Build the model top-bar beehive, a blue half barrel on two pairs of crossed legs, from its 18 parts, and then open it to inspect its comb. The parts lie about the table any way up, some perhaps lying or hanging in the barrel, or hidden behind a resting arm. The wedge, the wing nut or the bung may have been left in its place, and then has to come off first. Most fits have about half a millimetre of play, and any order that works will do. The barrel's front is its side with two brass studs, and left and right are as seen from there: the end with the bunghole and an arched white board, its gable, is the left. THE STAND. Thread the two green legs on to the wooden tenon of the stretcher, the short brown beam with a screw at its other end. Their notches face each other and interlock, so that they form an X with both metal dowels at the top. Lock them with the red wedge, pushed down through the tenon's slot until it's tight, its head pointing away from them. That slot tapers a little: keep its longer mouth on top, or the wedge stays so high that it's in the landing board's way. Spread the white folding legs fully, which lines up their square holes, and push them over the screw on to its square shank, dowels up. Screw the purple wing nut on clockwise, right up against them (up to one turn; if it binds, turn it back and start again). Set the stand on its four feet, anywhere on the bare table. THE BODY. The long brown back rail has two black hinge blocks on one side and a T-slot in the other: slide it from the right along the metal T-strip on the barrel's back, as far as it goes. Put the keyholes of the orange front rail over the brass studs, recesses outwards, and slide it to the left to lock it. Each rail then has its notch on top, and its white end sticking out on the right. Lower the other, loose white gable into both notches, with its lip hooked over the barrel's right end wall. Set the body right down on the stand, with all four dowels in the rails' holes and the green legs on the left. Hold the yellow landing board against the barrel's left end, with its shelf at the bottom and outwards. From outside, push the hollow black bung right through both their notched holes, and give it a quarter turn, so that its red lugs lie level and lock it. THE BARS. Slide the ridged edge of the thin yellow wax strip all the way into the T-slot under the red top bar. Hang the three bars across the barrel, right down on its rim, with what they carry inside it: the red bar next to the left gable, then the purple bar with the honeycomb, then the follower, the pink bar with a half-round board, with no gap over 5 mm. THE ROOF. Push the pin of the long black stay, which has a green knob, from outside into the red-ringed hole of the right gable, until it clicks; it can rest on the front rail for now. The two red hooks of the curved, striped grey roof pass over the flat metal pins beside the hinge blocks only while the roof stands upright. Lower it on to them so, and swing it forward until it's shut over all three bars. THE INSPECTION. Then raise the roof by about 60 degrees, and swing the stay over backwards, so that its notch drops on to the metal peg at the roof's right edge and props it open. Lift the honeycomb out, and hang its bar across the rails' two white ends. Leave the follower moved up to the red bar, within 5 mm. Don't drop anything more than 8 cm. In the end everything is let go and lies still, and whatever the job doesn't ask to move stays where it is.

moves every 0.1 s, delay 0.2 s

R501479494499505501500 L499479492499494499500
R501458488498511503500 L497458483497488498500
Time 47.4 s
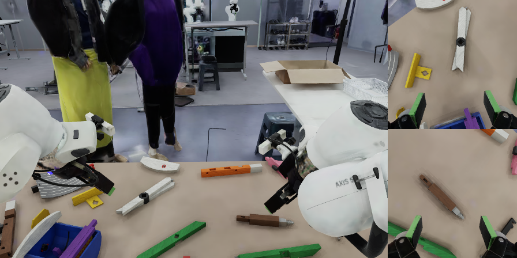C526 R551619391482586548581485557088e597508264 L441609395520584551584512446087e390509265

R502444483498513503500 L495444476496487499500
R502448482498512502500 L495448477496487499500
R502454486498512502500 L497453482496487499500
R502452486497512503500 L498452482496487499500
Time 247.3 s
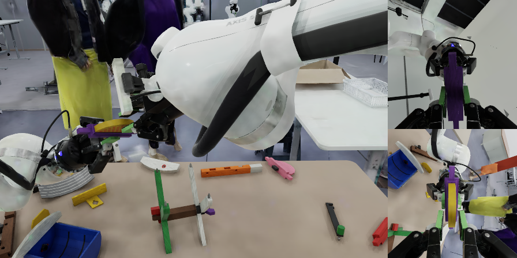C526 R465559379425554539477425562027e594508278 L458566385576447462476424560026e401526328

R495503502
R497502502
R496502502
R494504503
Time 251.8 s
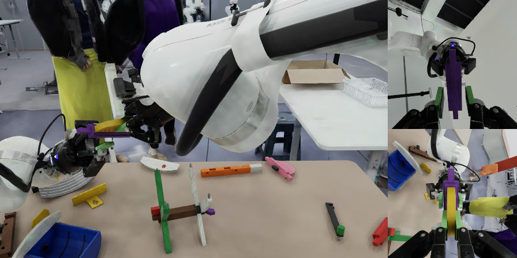C526 R461561381425554538477425562013e590508280 L453570387576446463476424560036e400529331

L498501500
hold
hold
R512510497499498496490
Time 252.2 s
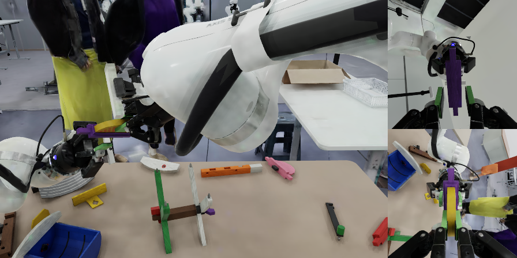C526 R461561381425554538477425562013e591508279 L453570387576446462476424560036e400530332

R524519494498497492490
R533524493496497489490
R533517492497497490490
R531515492497497490490
R533514492497497491490
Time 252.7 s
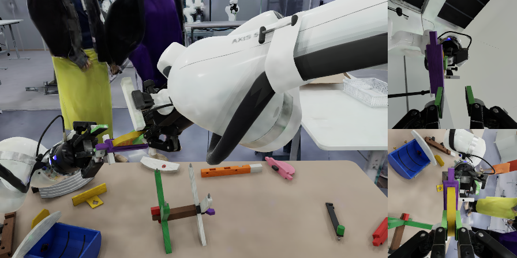C526 R472569379432565533464431563013e596508277 L453570387576447462476424560036e400530332

R521508494498498494490
R521507494498498495490
R526511493498498492490
R536514492497497490490
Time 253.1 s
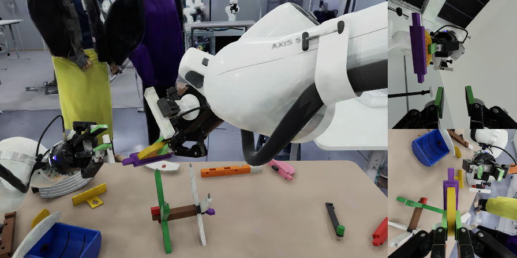C526 R482573376437572528455437563013e603508273 L453570387576447462476424560036e400530332

R522505494498499494490
R519508494498498495490
R525513494498498492490
R536515493497497490490
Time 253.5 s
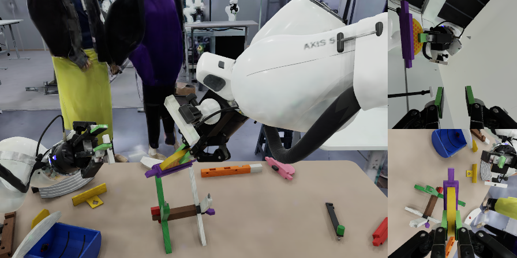C526 R493577374444580524447444563013e607508270 L453570387576447462476424560036e400530332

R522505495499498495490
R519509494499498495490
R525516494498498492490
R535519492497497490490
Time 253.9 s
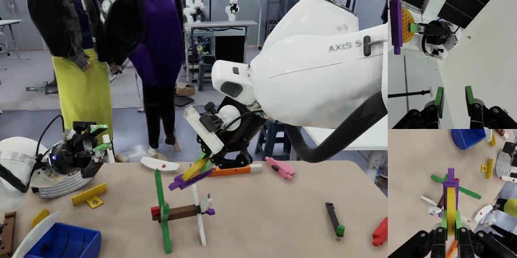C526 R503582371452585520439451562013e610509267 L453570387576447462476424560036e400530332

R521507495498498495490
R518511495498498495490
R523518494498497492490
R532523494498497490490
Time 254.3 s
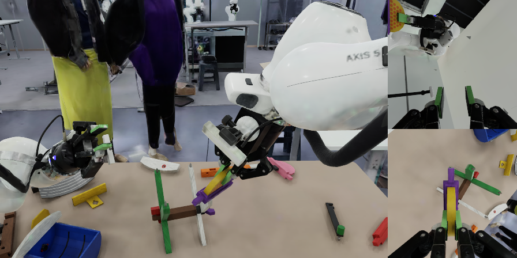C526 R514588369460590516432460562013e612509265 L453570387576447462476424560036e400530332

R518511496499499495490
R516513495498499495490
R520520494498497492490
R527528495497497490490
